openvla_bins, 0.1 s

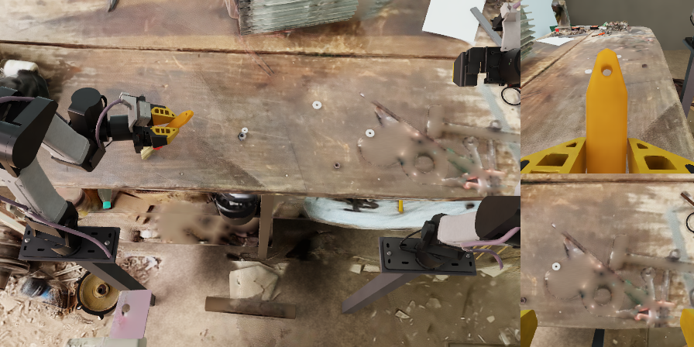R 428 -188 854, -1 -9 100, 100 0 2, 94. L -195 -110 1021, 98 -8 17, 14 93 -34, 24. Camera 1011, 2 -40 -92

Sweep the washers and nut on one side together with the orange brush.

128 128 128 128 128 128 255 138 127 129 128 127 128 0
